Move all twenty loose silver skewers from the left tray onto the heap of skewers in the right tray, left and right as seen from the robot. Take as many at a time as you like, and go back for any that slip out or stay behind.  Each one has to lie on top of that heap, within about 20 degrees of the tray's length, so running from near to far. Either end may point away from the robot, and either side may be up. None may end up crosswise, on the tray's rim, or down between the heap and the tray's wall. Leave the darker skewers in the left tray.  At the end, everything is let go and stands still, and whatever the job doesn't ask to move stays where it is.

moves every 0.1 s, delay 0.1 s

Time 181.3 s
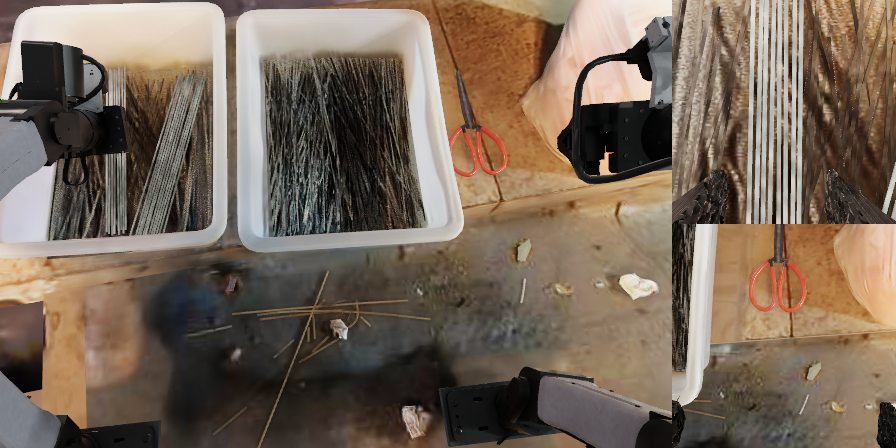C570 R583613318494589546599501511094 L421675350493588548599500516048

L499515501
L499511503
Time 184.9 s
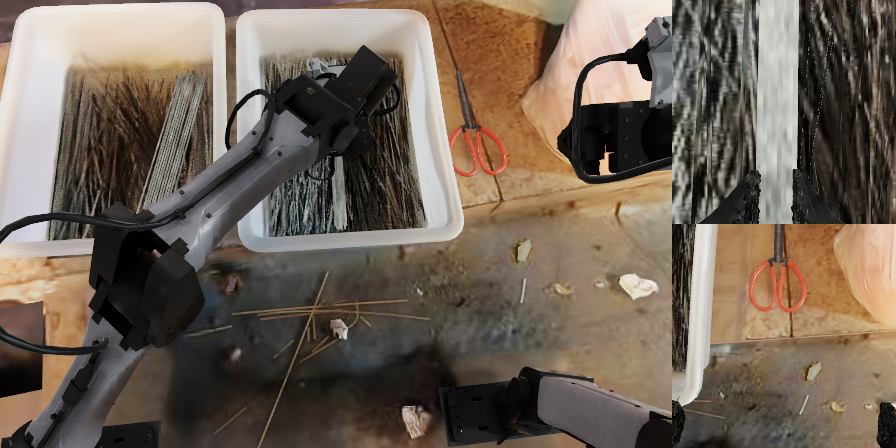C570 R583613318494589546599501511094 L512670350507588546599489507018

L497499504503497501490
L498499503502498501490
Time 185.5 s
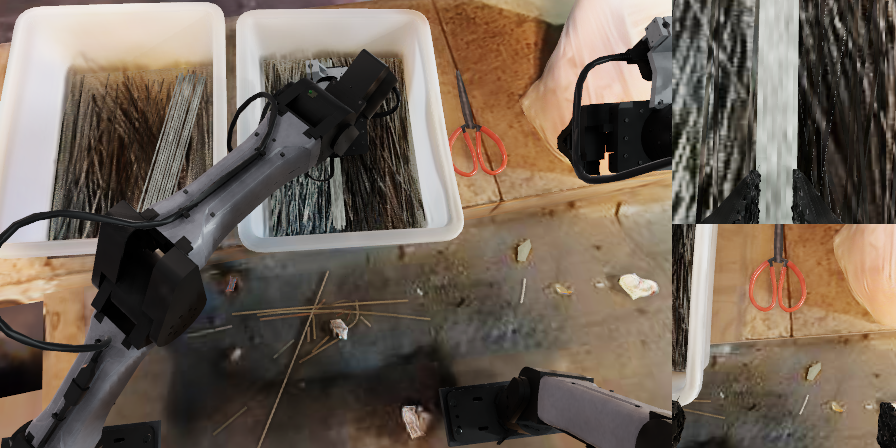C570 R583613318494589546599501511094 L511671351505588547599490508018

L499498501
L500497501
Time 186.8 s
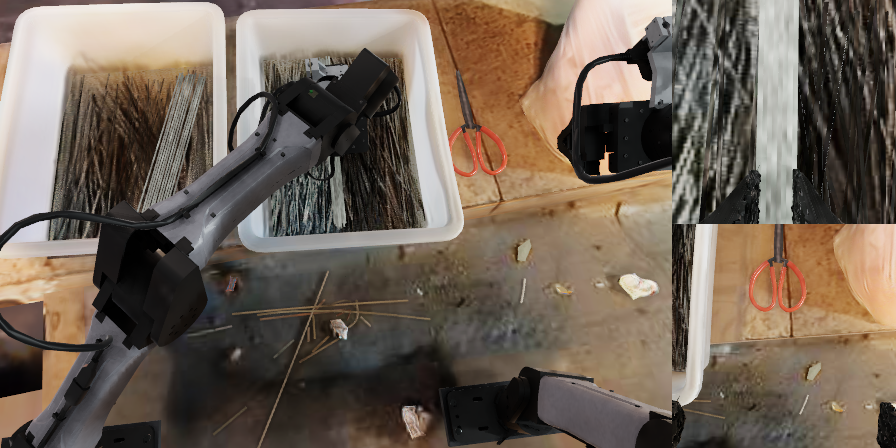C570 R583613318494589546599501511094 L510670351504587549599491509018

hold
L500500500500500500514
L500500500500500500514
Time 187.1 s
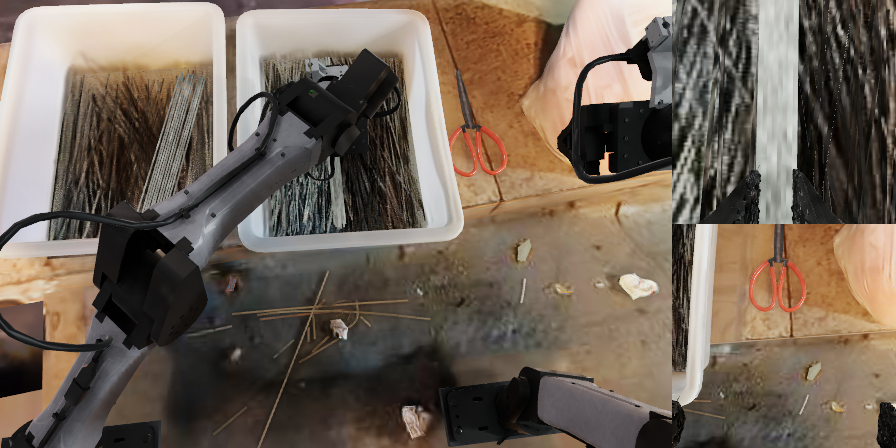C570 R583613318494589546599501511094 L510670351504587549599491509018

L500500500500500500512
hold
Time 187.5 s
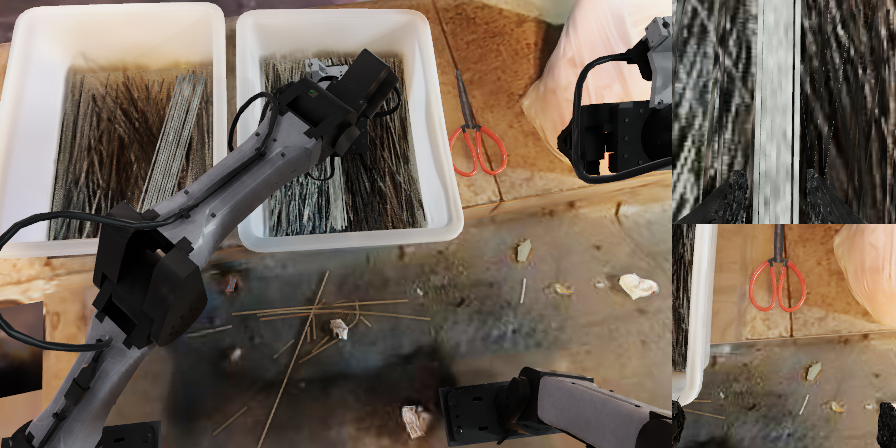C570 R583613318494589546599501511094 L510670351504587548599491509031

L499484500501500499500
L497467500501500497500
L489445499501500490500
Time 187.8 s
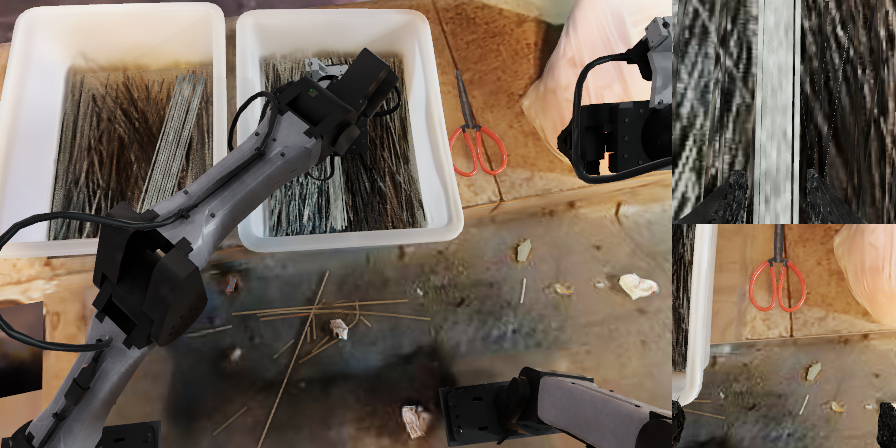C570 R583613318494589546599501511094 L510669351504587549599491509031

L481429498501500483500
L459431493500503485506
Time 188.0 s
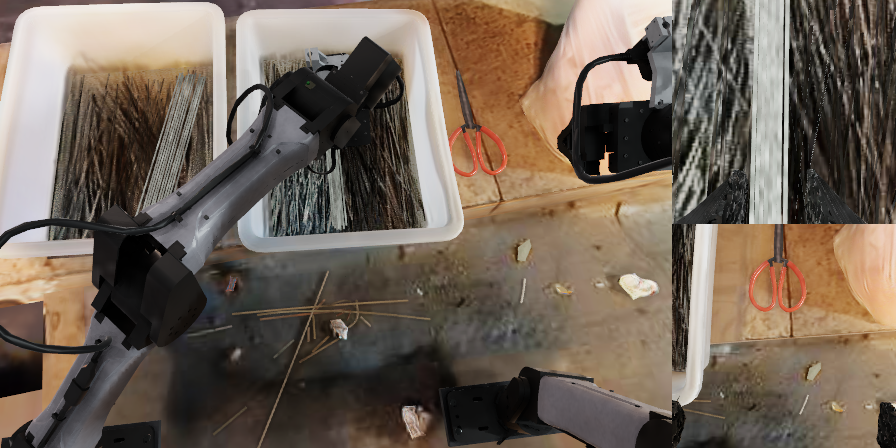C570 R583613318494589546599501511094 L511663351506587550599488509031

L438429495501505487506
L425446498502508495511
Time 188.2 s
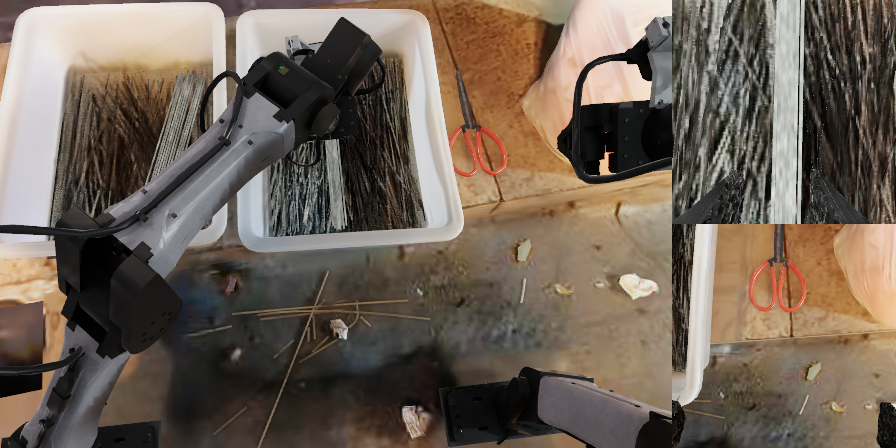C570 R583613318494589546599501511094 L503655350510587548598483510035

L425465500504512501508
L427483498503516506512
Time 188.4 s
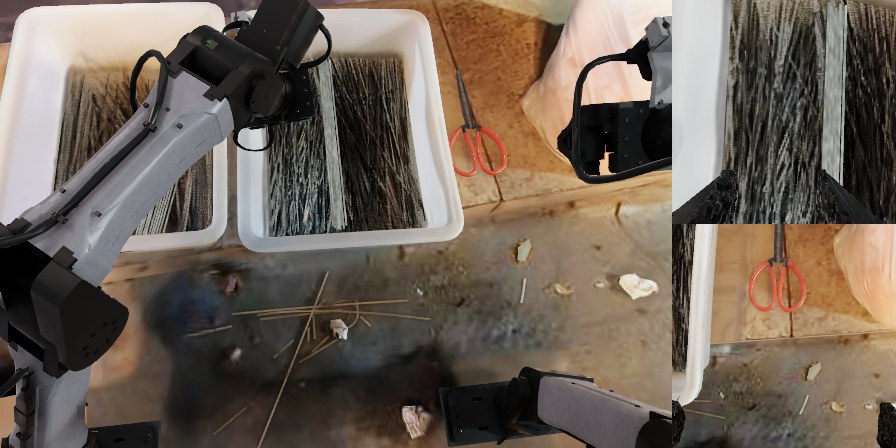C570 R583613318494589546599501511094 L489647350511587549598481511042

L429491495502518508508
L428488497503518508512
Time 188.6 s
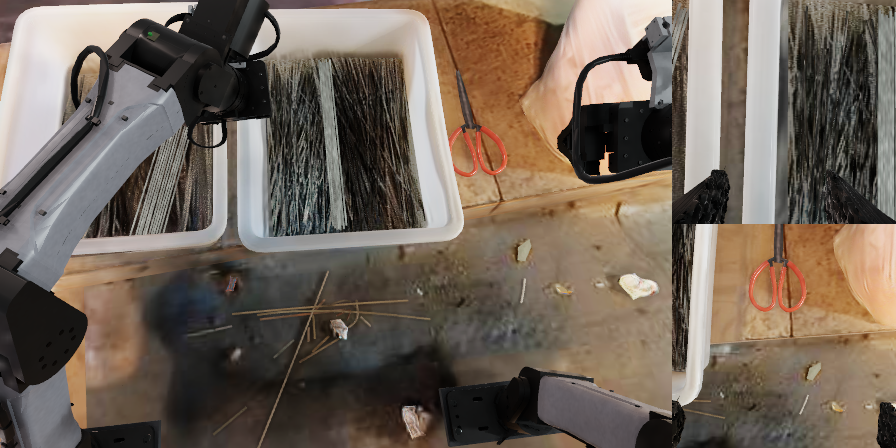C570 R583613318494589546599501511094 L475647350508588546599487508050

L426483498505519508508
L434496498506518507510
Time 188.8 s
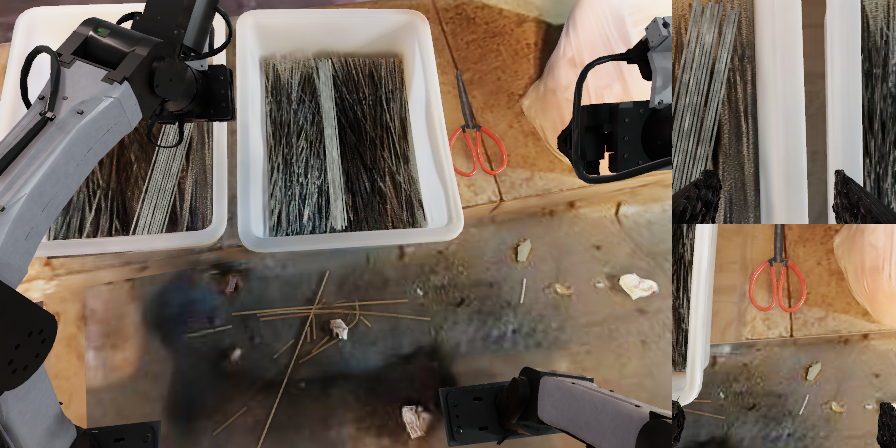C570 R583613318494589546599501511094 L462649349505590544600493503058

L443513498506518507506
L471536499506515504500
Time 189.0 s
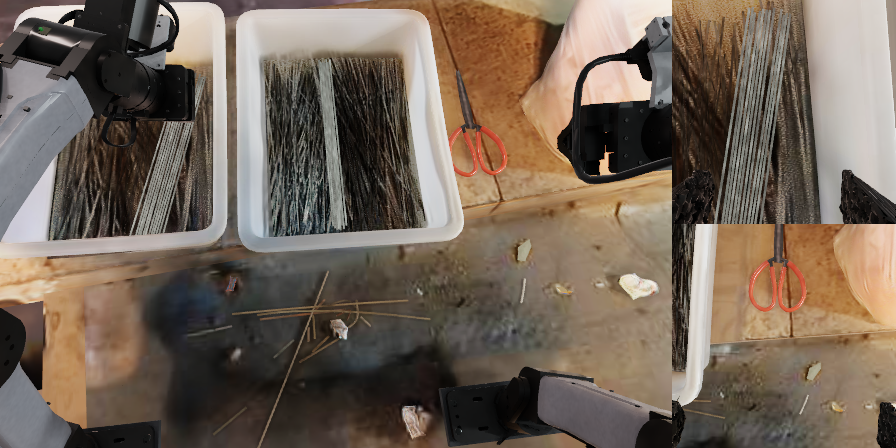C570 R583613318494589546599501511094 L448650349502590543600498499064

L493549503507513500500
L506543507508510497500
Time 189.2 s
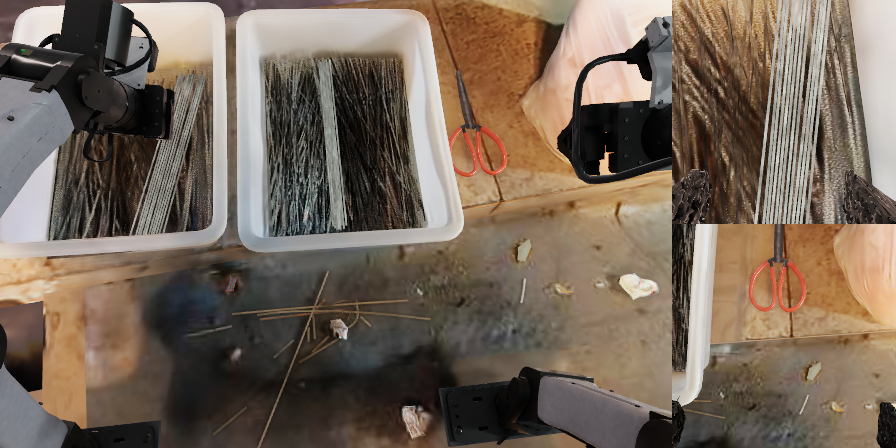C570 R583613318494589546599501511094 L441659346500591541600503495065

L511532512510508496500
L511518515511506495500
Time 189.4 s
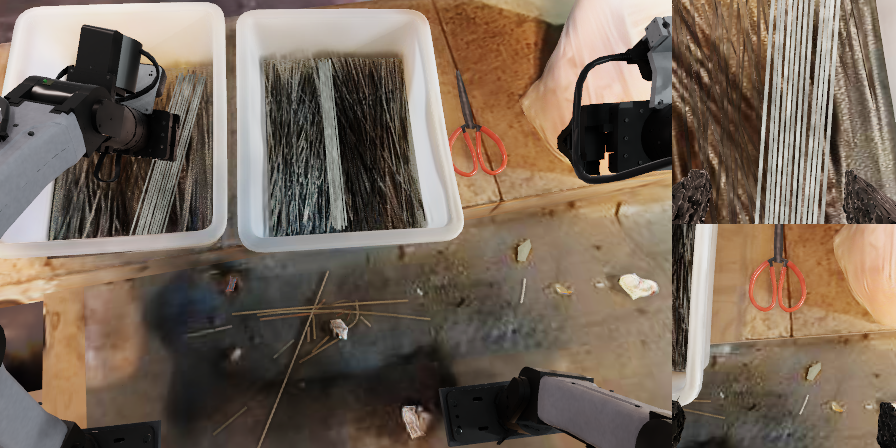C570 R583613318494589546599501511094 L441668345500591541600503492065

L510516512508505496500
L509511507505505496500
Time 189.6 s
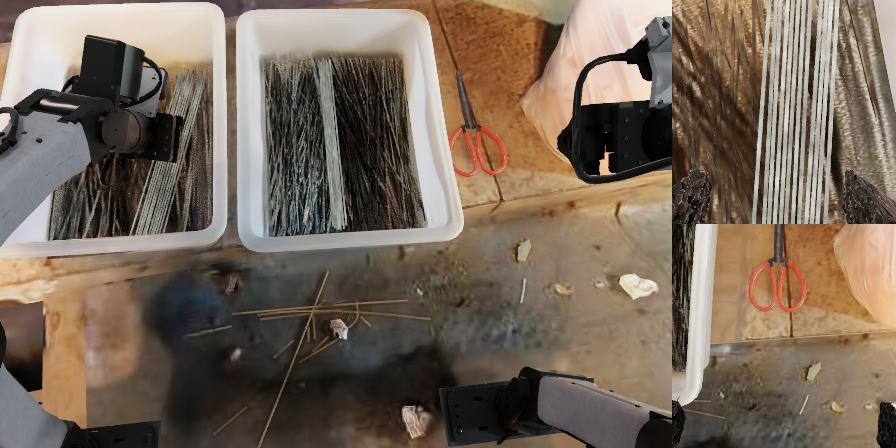C570 R583613318494589546599501511094 L442670347501589545600503492065

L508506505504505496500
L508504502502505497500
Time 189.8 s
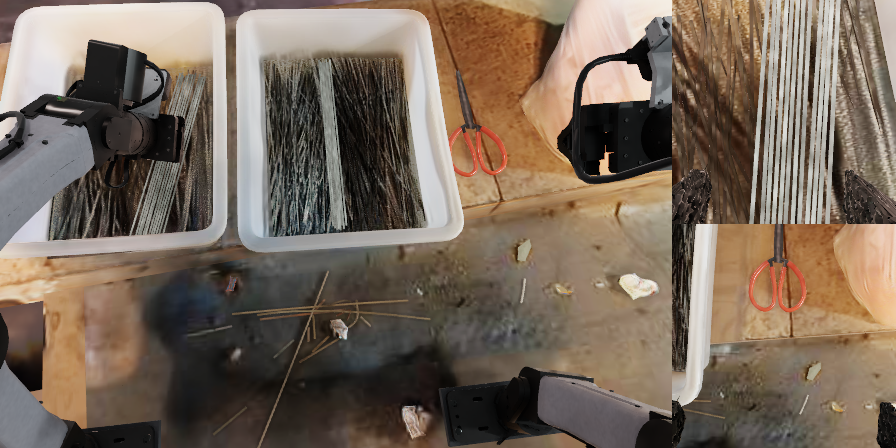C570 R583613318494589546599501511094 L442672348501589547600503492065

L507504500502505497500
L507505499501505497500
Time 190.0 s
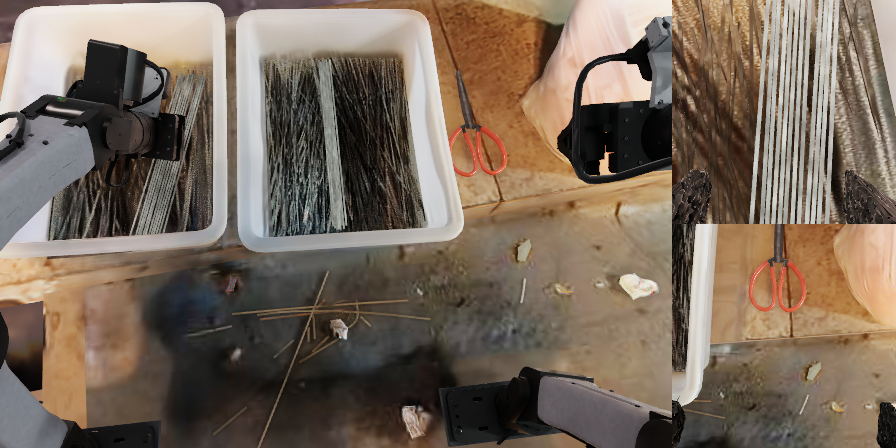C570 R583613318494589546599501511094 L442672349502588547600503492065

L507505499501505497500
L506504498500505497500
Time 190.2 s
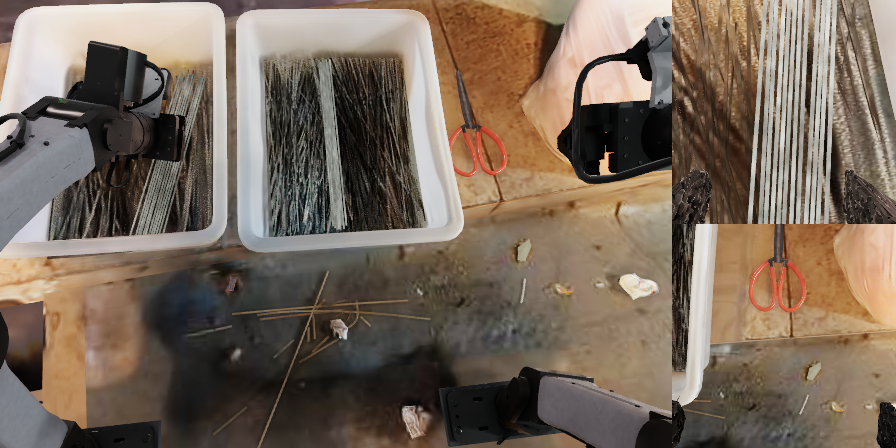C570 R583613318494589546599501511094 L442672349503588548600502491065

L504501499500503498500
L502500500
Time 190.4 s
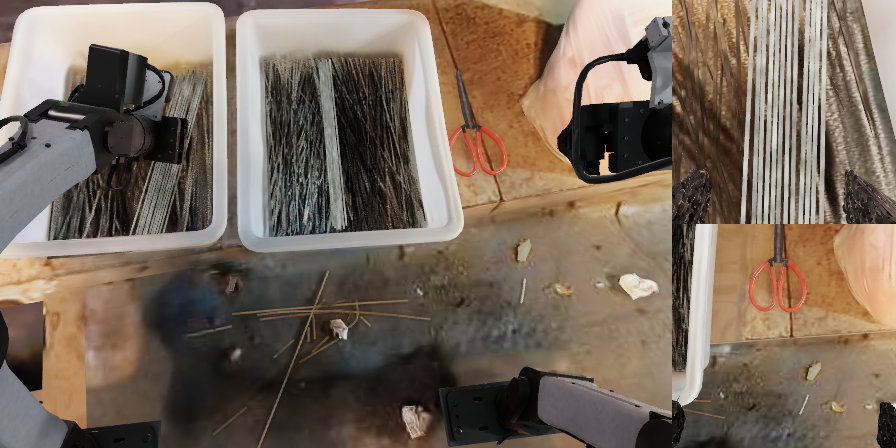C570 R583613318494589546599501511094 L443673349505588548599501488065

hold
hold
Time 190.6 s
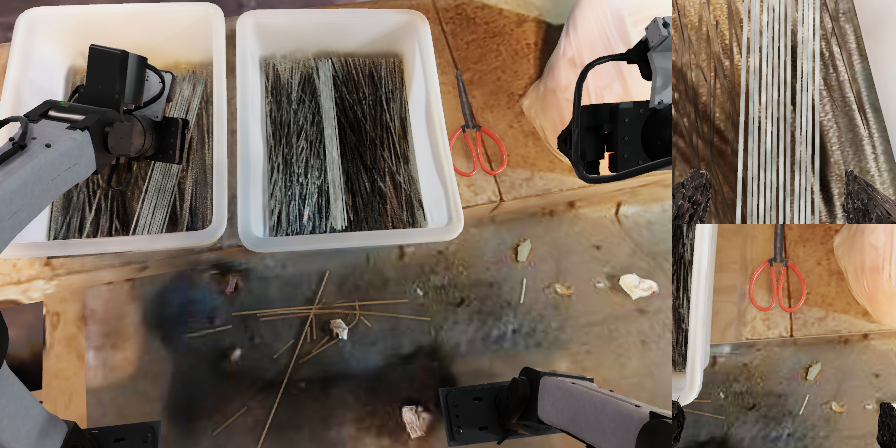C570 R583613318494589546599501511094 L444673349506588548599500487065

hold
hold
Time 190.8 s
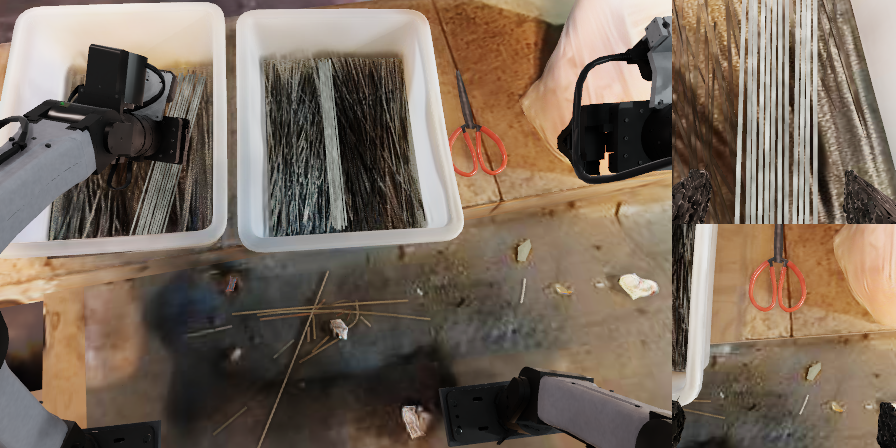C570 R583613318494589546599501511094 L444673349506588548599500487065

L499506499
L500512499
L500517500
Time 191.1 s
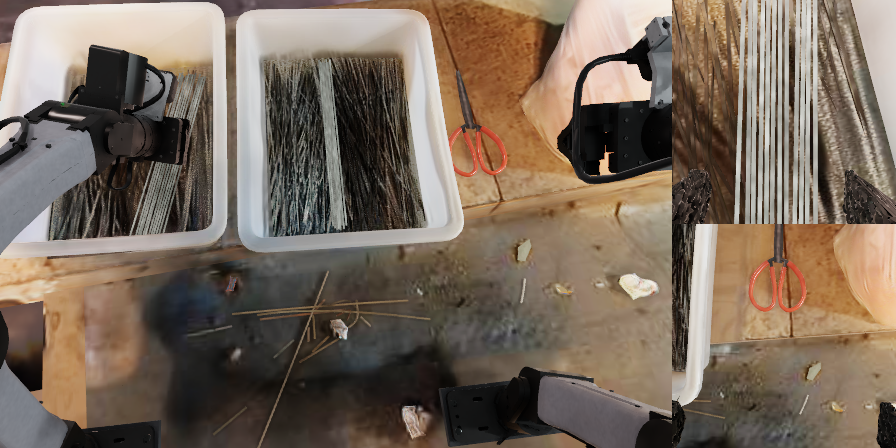C570 R583613318494589546599501511094 L444673348506588548599500487065

L500519501
L500516502
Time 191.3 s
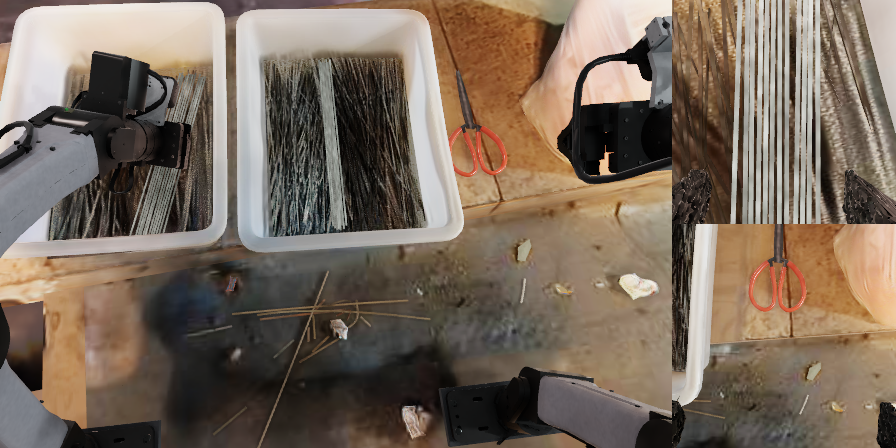C570 R583613318494589546599501511094 L444676348506588547599500487065

L500513503
L500507504
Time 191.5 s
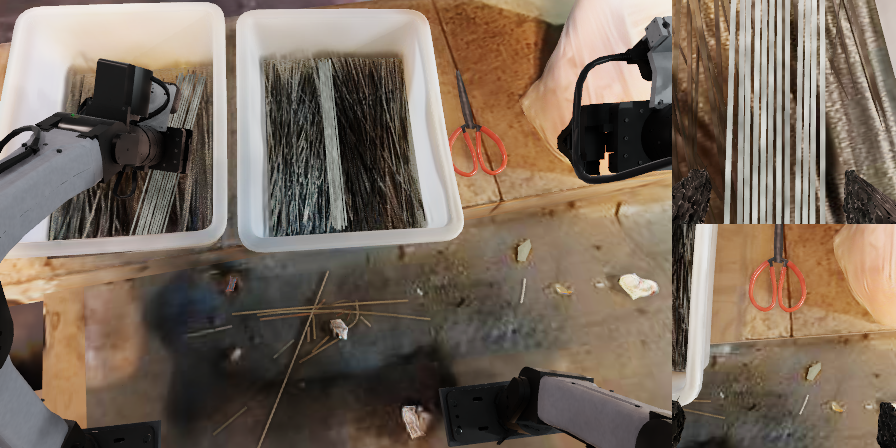C570 R583613318494589546599501511094 L444679348506588546599500487065

L500503504
L500502502501499500460
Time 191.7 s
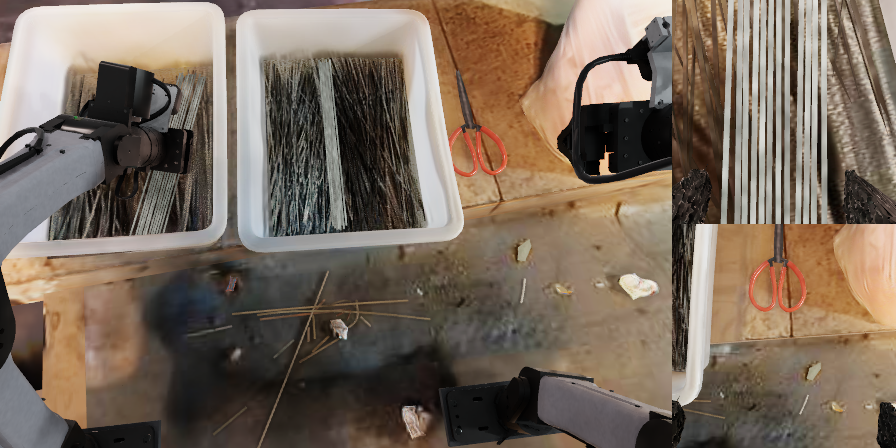C570 R583613318494589546599501511094 L444680348506588547599500487065

L499502501501499500460
L499502500500499500460
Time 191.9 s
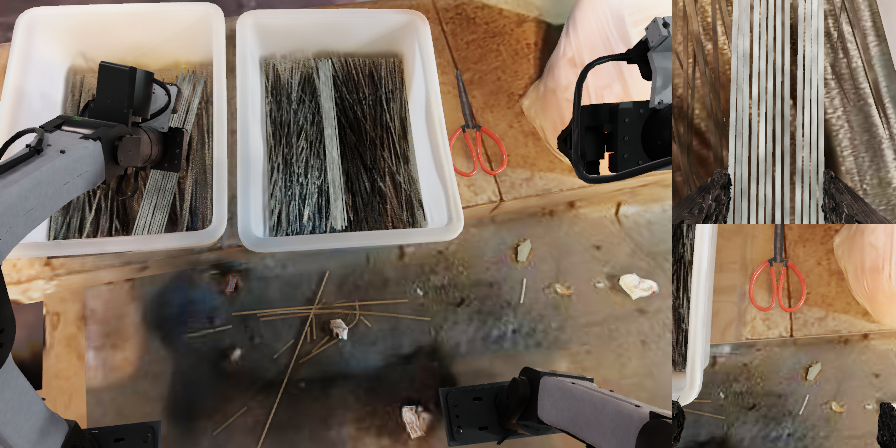C570 R583613318494589546599501511094 L444680348507588548599500487037

L499502500500499500472
L499502500500499500473
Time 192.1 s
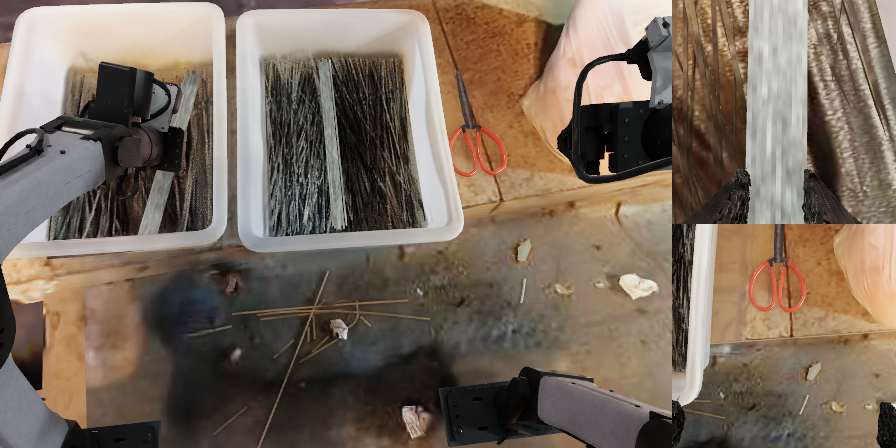C570 R583613318494589546599501511094 L444680349507587548599500487028

L499502499500499500474
L499502500500499500474
L499502499
L499502499
L499502499
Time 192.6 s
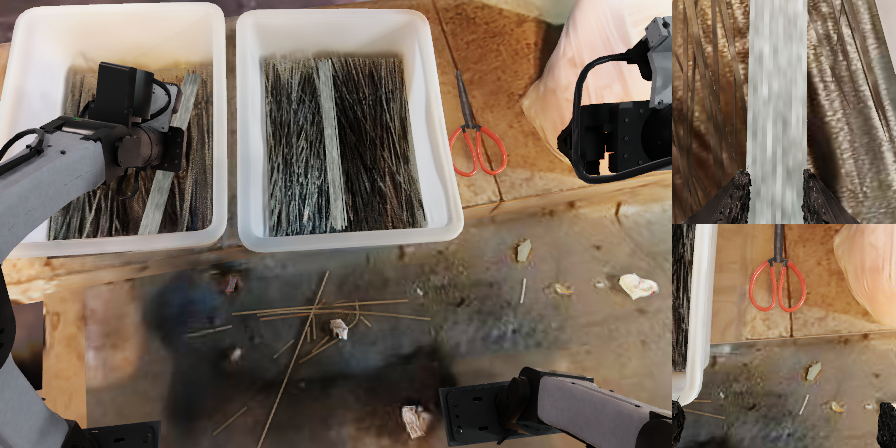C570 R583613318494589546599501511094 L444680349507587548599500487027

L499502499
L499502499
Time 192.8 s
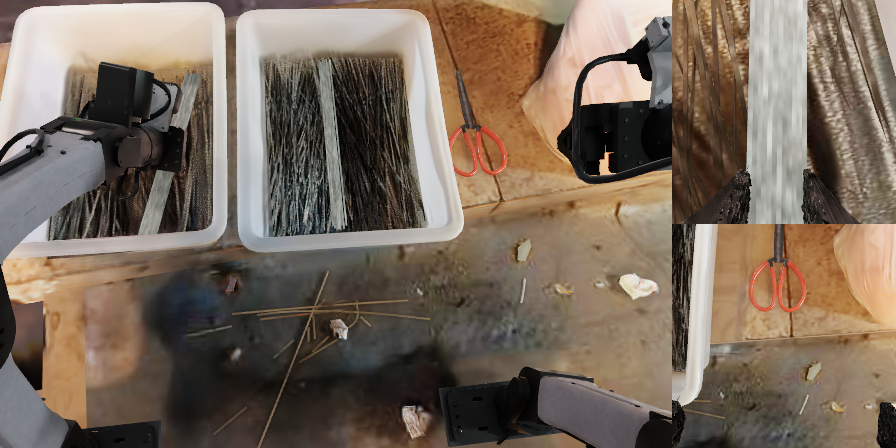C570 R583613318494589546599501511094 L444680349507587549599500487027

L499502499
L499502499
L499502498
L499502498
L500502498
L500502498
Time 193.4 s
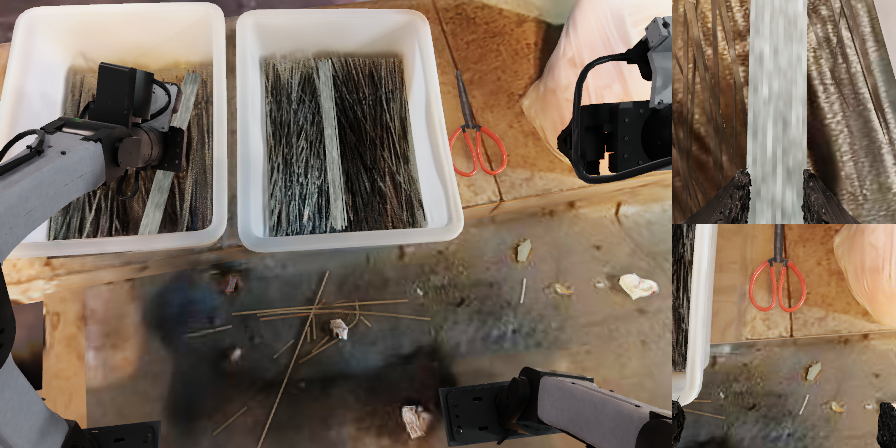C570 R583613318494589546599501511094 L444680349507587549599500487027

L500502498
L500502498
L500486498
L499470498
L499445498
L498420499
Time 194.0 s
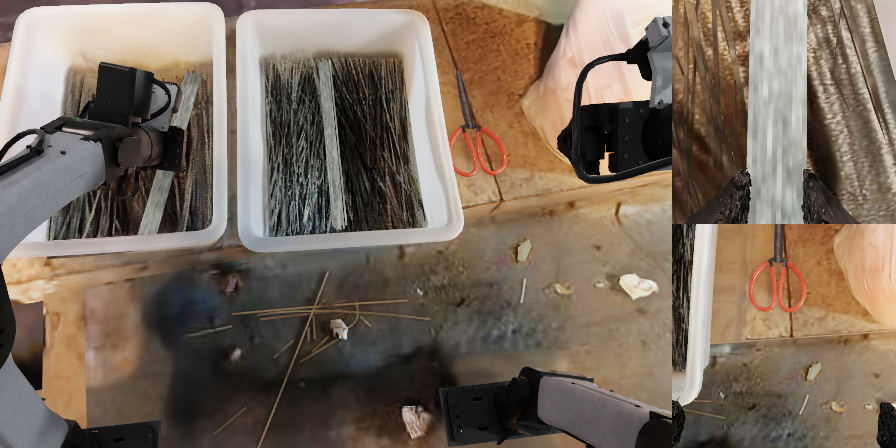C570 R583613318494589546599501511094 L444679349507588548599500487027

L503400499
L508385501504500500490
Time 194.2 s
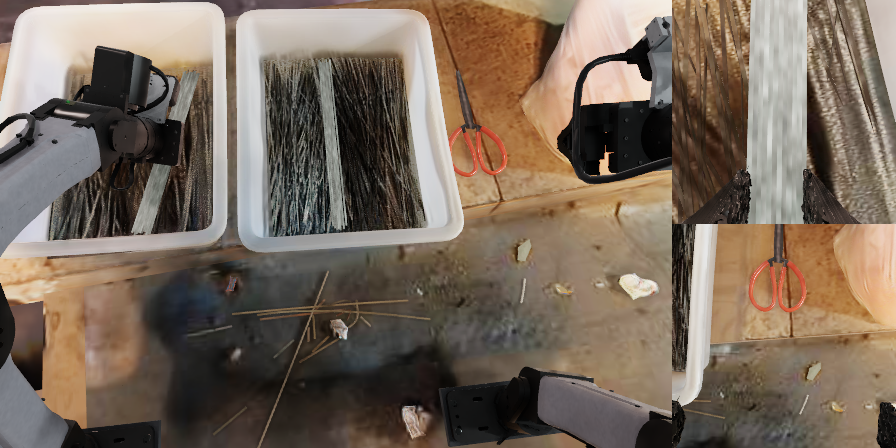C570 R583613318494589546599501511094 L444673349506589544599500487027

L533402498504496497490
L557427491502492494490
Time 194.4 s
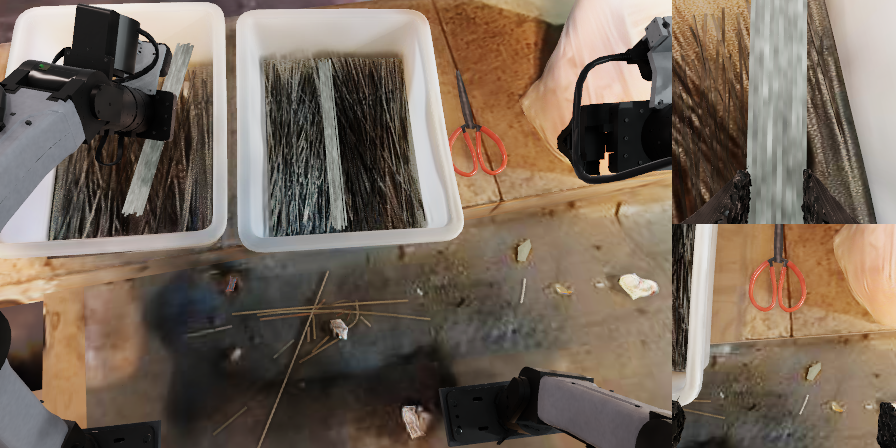C570 R583613318494589546599501511094 L446658352506588547599499488027

L574458485499489493490
L578477488498487493490
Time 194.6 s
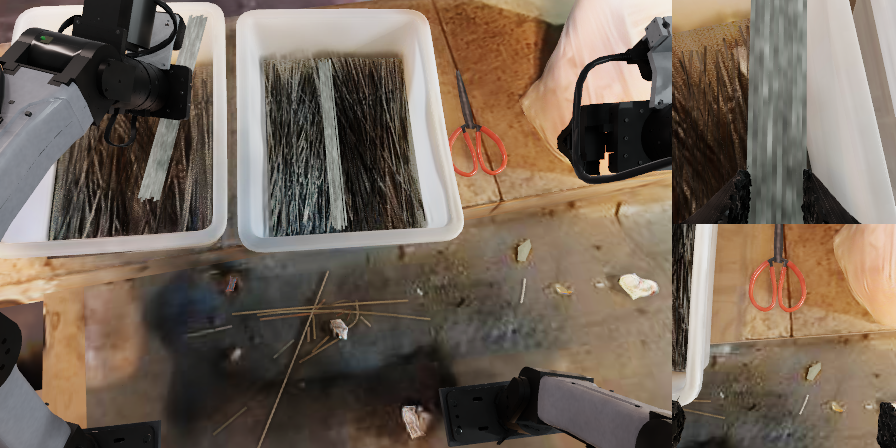C570 R583613318494589546599501511094 L457647351509587549599496489027

L574490496498484493490
L569494500498482493490
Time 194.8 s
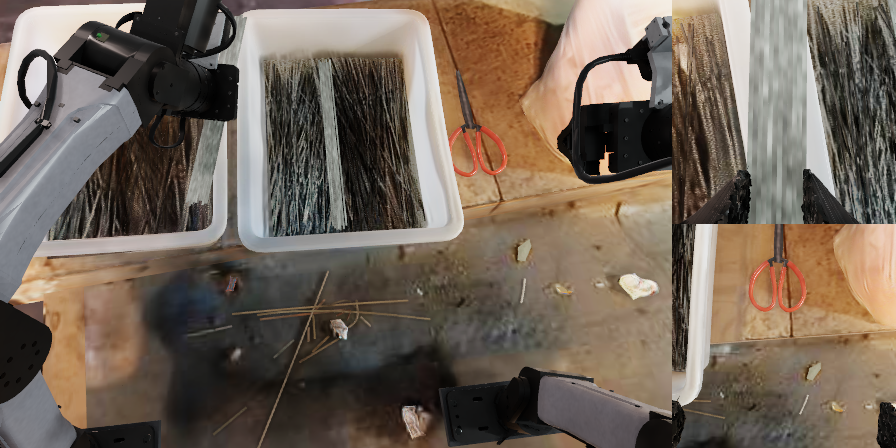C570 R583613318494589546599501511094 L473646349512587548599492491027

L560506502500482498490
L553517502502484502490
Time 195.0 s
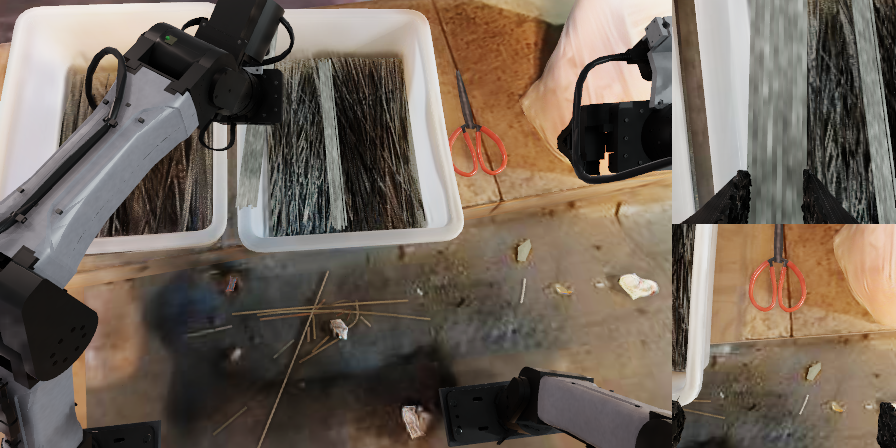C570 R583613318494589546599501511094 L486649350512588546599488497027

L533530501502488508490
L517538503503491511490
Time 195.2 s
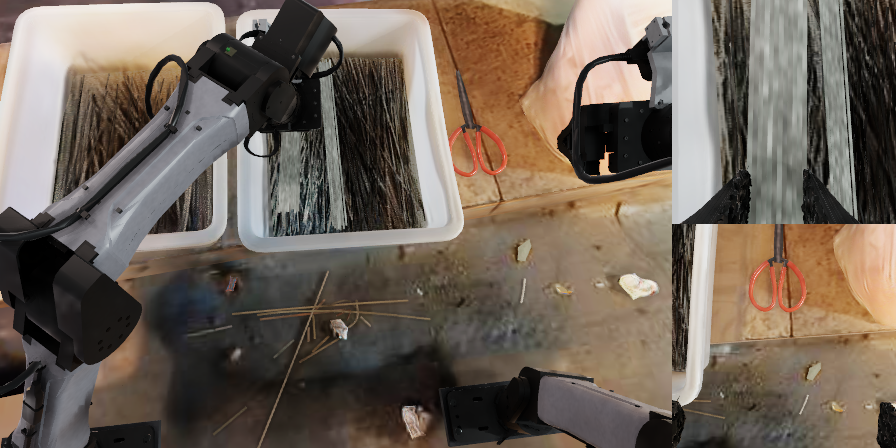C570 R583613318494589546599501511094 L497655349509589546599489502027

L503528506504493511490
L499516510506494508490
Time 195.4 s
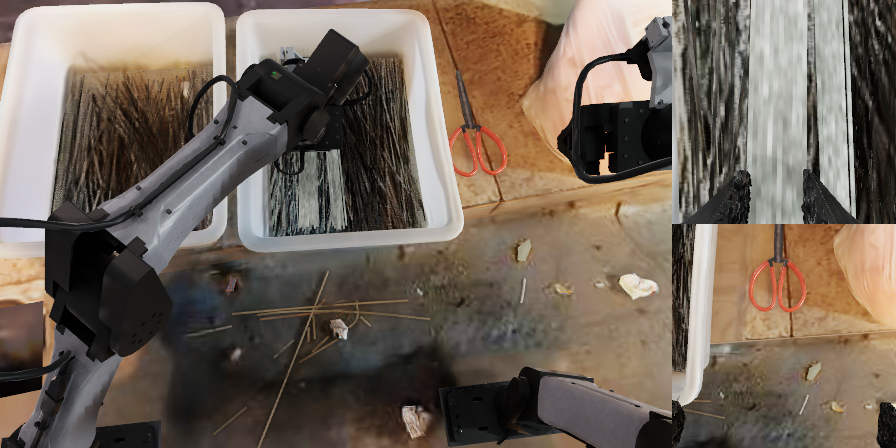C570 R583613318494589546599501511094 L501665347502590543600496504027

L497505511507495505490
L497503510506497502490
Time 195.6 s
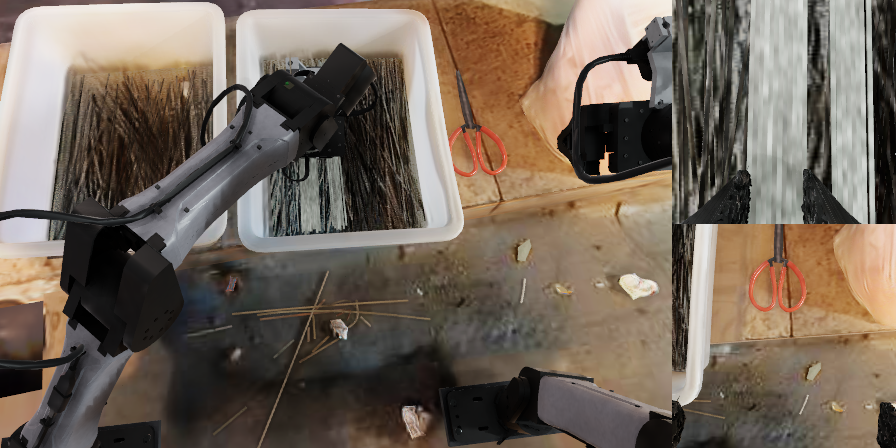C570 R583613318494589546599501511094 L501669348498590544600499506027

L497501507505498502490
L497498504503498502490
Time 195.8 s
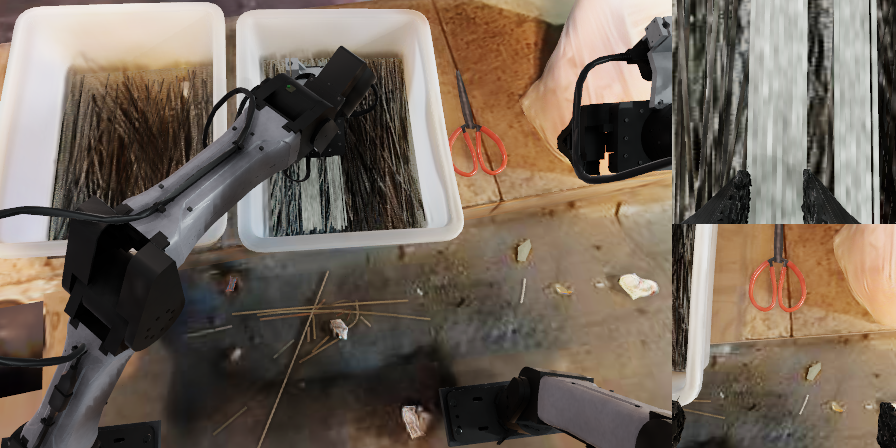C570 R583613318494589546599501511094 L501670350497589546600499508027

L497496501
L497495500
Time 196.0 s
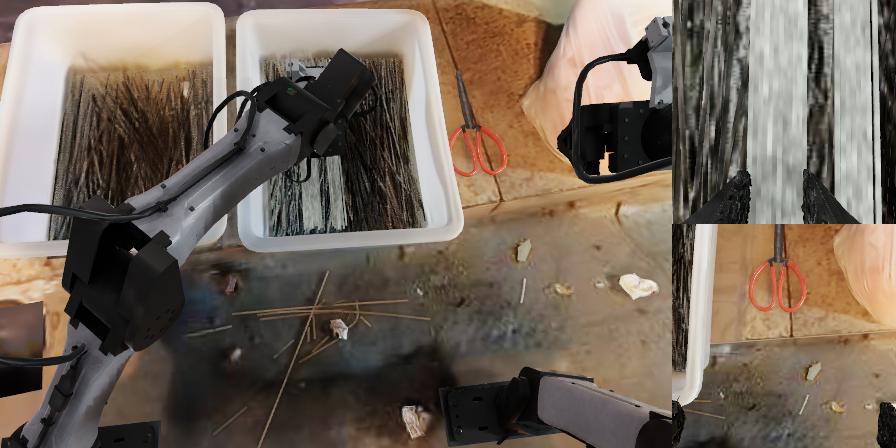C570 R583613318494589546599501511094 L501671350497588547600499508027

L497495500
L497495500
L497495500
L497494500
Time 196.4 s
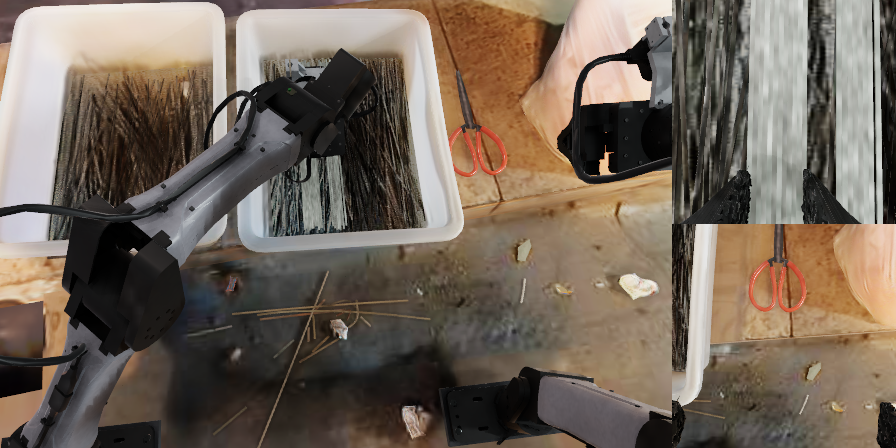C570 R583613318494589546599501511094 L500671350496588547600500509027

L499495500
L500495500
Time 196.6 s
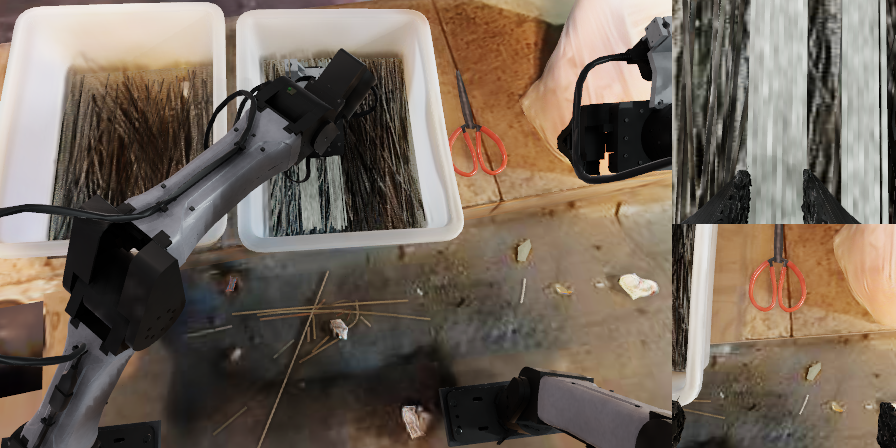C570 R583613318494589546599501511094 L500671350495588547600501509027

L501496501
L501496501
